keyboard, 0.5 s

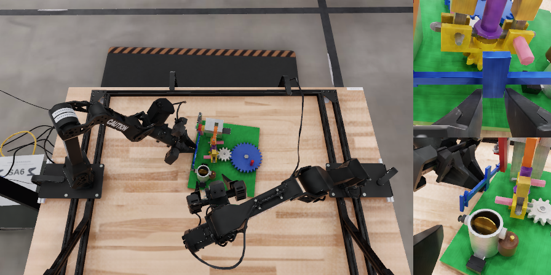R 8 913 270, -25 49 84, 96 1 28, 79. L -52 994 417, 84 49 -24, -14 -22 -96, 14. Camera 1042, 0 91 42, 100 1 0

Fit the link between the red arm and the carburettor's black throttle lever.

L> f3 i3 e1 x14
